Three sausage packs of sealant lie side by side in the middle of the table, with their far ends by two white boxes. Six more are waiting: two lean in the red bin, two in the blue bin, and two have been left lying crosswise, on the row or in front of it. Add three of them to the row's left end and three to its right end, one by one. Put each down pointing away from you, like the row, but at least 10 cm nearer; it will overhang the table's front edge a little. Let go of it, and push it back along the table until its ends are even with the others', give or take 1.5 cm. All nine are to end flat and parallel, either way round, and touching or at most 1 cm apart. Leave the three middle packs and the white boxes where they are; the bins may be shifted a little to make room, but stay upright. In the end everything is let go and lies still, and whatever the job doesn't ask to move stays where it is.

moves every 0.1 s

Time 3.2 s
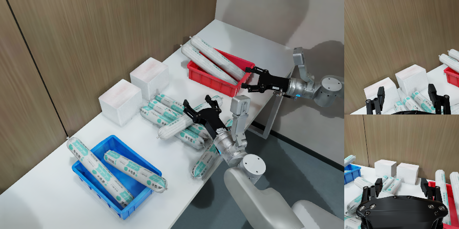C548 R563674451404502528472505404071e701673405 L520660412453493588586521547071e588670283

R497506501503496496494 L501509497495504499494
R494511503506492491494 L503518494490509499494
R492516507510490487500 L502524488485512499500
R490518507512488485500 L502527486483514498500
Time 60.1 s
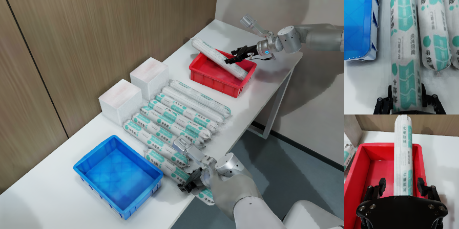C548 R561702514430560539451499413059e671634450 L513722377455583535560499580040e547624287

L502502500499501499519
L501502500499500499519
L501501500500500500516
L503504497
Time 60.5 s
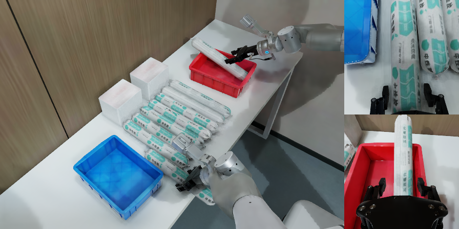C548 R561702514430560539451499413059e671634450 L512721379455582535560498580057e547624288

L503504496
L502503496
L501502497
L510500491
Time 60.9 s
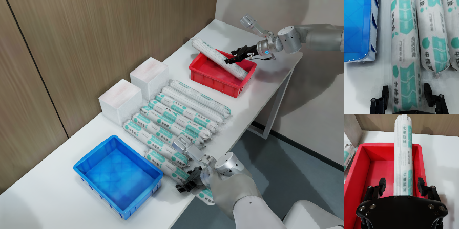C548 R561702514430560539451499413059e671634450 L513721377455582535560499580058e547624287

L520497484
L528498476
L533500472
L536502469
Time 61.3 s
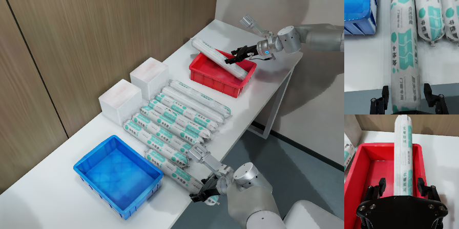C548 R561702514430560539451499413059e671634450 L525720368455582535560499580058e548623279

L536502470500501501500
L536502470
L538503469
L524507480500500500460
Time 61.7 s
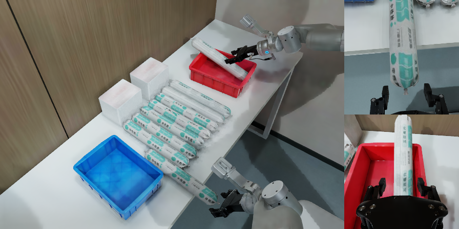C548 R561702514430560539451499413059e671634450 L539721357454582535561499579052e550623271

L510512491500500499460
L500509499500500500460
L497506503500500500473
L493503507501500500486
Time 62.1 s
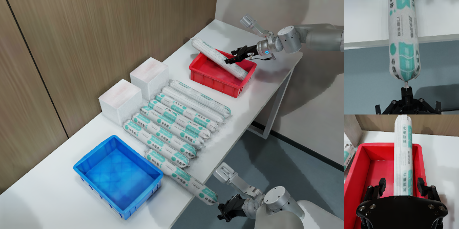C548 R561702514430560539451499413059e671634450 L540724356455582535561499579000e550624271

L489501509
L488499511
L487498513
L486497514
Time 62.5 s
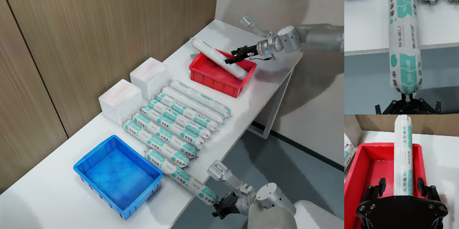C548 R561702514430560539451499413059e671634450 L536726359455582535561499580000e550625273

L485496514
L485492514
L486489514
L484488515
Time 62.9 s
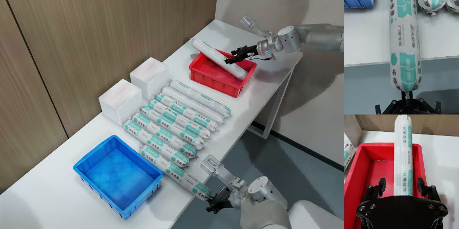C548 R561702514430560539451499413059e671634450 L532724363456583535561499580000e549624276

L482489517
L478490520
L475491523
L475493523
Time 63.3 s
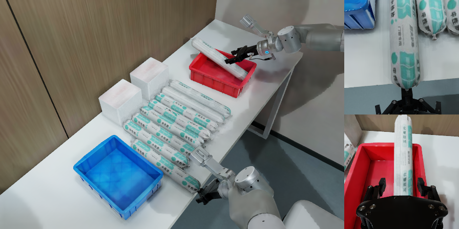C548 R561702514430560539451499413059e671634450 L524722369456582535561499579000e548624280

L476494521
L478496520
L477496521
L477495521
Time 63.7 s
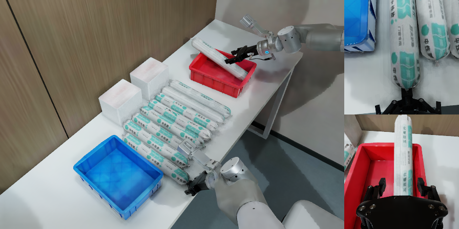C548 R561702514430560539451499413059e671634450 L515723376456582535561499579000e547624286

L477495521
L482495517
L487495513
L492496508
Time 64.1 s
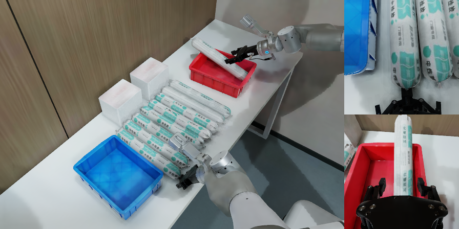C548 R561702514430560539451499413059e671634450 L509722380455582535561499579000e546625290

L496496505
L498496504
L498496504
L498496504
L498496504
L498497503
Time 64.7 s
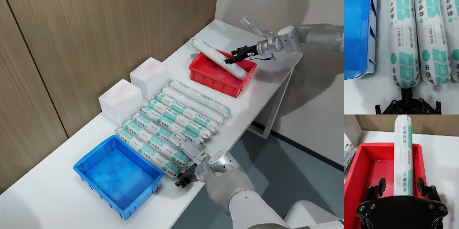C548 R561702514430560539451499413059e671634450 L509721382455582536561499579000e546625291

hold
hold
hold
R499503500
R498506501
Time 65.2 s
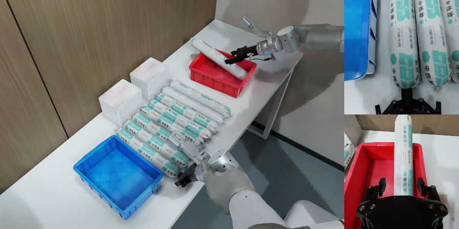C548 R561703514430561539451499413059e670634450 L508721382455582536561499580000e546625291

R497508501
R497509502
R498507501
R499507502
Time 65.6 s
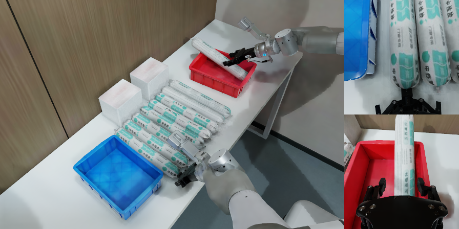C548 R559706515430560539451499413059e667636448 L508721382455582536561499580000e546625291

R498508503
R499507502
R498505499500502499495
R497505497500504499495
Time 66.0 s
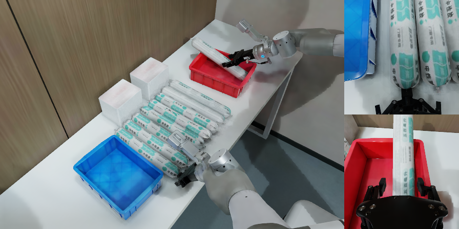C548 R559708515432561540449500414057e665636447 L508721382455582536561499580000e546625291

R494504492500505500500
R494502490500506500500
R495501491499504501500
R495505492499502501500
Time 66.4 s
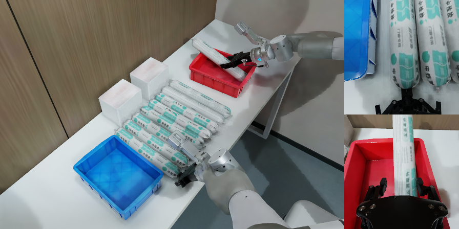C548 R557709513435561546443500418056e664638446 L508721382455582536561499580000e546625291

R497509494
R498512495
R499512496
R500511497
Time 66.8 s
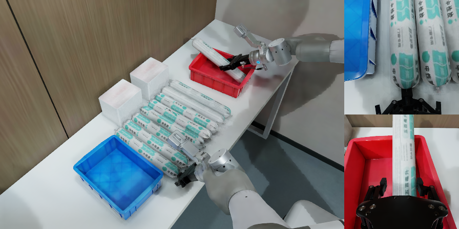C548 R557711513435560546442500419056e662639445 L508721382455582536561499580000e546625291

R500511497
R500511496
R500510497
R500507498
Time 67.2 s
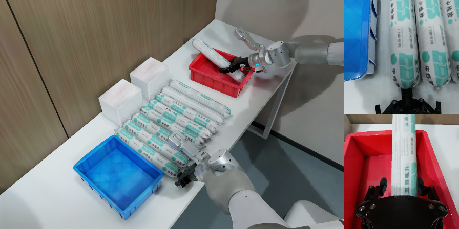C548 R557714513435561546442500419056e661640444 L508721382455582536561499580000e546625291

R500504498
R500502498
R500502499500501500460
R500502499500501500460
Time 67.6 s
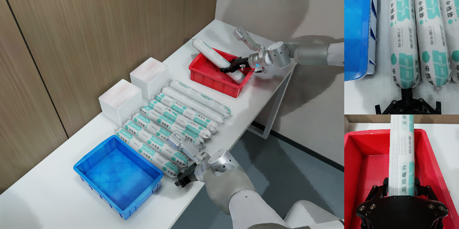C548 R557715513436561547441500419045e660640443 L508721382455582536561499580000e546625291

R498502497499500500460
R499502497499500500460
R499502498499500500460
R500502498499500500460
R500501498
R500501498
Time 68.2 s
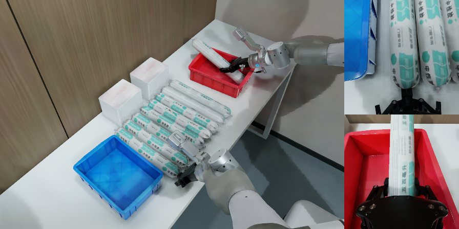C548 R557715513435561546441499419043e660640443 L508721382455582536561499580000e546625291

R500502499
hold
hold
hold
hold
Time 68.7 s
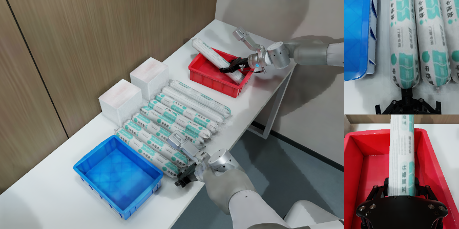C548 R556715513435561546441499419043e660640444 L508721382455582536561499580000e546624290

R499484500498500497490 L509493491
R498466501496500494490 L519486483
R495442506495499493490 L521476472499500500540
R492423512495500494490 L519469465499500500540
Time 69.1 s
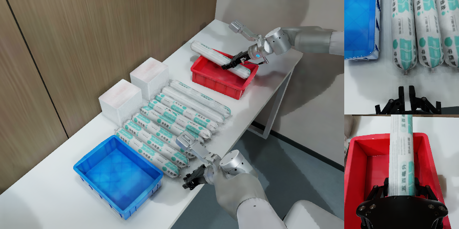C548 R558708510443572540443499418043e661635447 L514715376454582536561499580008e546621284

R493423503497501496490 L513471467500500500540
R495432490497501496490 L511477472500500499540
R503465465499500500490 L508485479499500499529
R507488450503500505490 L506490485499500500516
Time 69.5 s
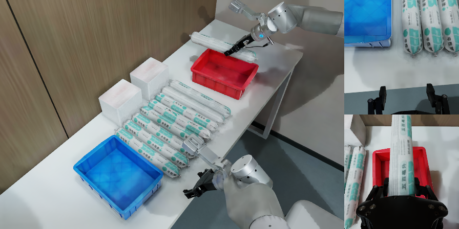C548 R558686500448577537442499419044e666628451 L519704365454581536560499580067e548615271

R514507440503500504490 L504495492
R514508440503500503490 L503500496
R513503441503500504490 L502502497
R514504441502500504490 L502502497
